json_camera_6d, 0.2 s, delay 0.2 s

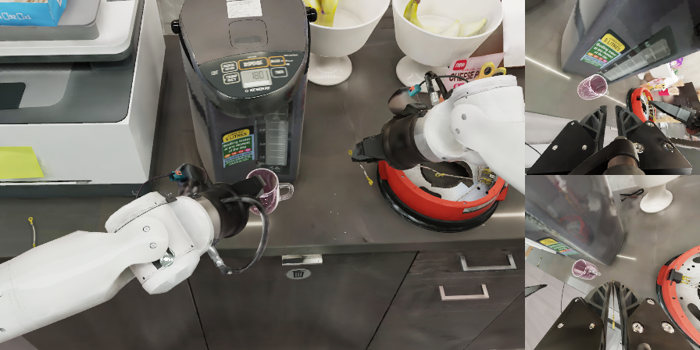R 159 -30 886, -48 14 87, 86 -11 50, 0. L -11 34 841, 47 -20 86, 68 -55 -49, 12. Camera 869, 0 -57 -82
{"right": {"position": [0.159, -0.030, 0.886], "rotation": [-0.163, -0.984, 0.065, 0.861, -0.111, 0.496], "gripper": 0.000}, "left": {"position": [-0.011, 0.034, 0.841], "rotation": [-0.571, -0.812, 0.123, 0.676, -0.550, -0.491], "gripper": 0.012}}

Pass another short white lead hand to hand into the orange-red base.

{"right": {"position": [0.185, -0.046, 0.897], "rotation": [-0.257, -0.966, 0.015, 0.868, -0.223, 0.443], "gripper": 0.000}, "left": {"position": [-0.064, 0.032, 0.852], "rotation": [-0.554, -0.827, 0.100, 0.728, -0.539, -0.423], "gripper": 0.013}}
